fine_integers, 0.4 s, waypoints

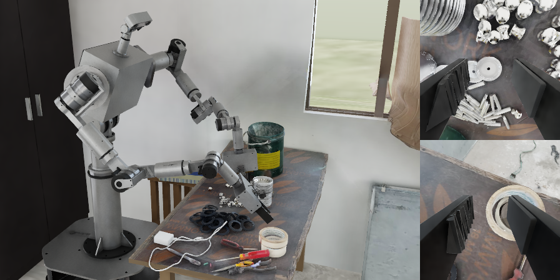R 651 -228 105, 59 26 -76, 41 -91 1, 38. L 473 76 48, 9 4 -100, -90 -42 -10, 49. Camera 959 -1682 928, -32 88 -34, 94 34 0
65093,-22780,10521,-27585,-6021,-10215,3831,47293,7647,4839,-25818,16453,-890,4950

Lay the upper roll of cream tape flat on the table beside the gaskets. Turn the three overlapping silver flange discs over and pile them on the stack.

66121,-22043,6557,-27594,-5990,-10154,3803,47803,8107,2434,-25803,16474,-883,5037
